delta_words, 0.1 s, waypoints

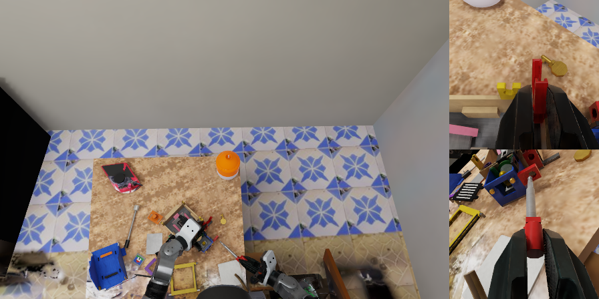R 79 1103 126, -81 26 53, 58 51 64, 10. L -54 1072 239, 58 50 64, 74 0 -67, 8. Camera 1146, 1 90 44, 100 -2 0

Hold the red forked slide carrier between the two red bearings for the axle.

R left 2 down 8 away 3 tipaway 0 close 10 L right 0 tipaway 0 close 8
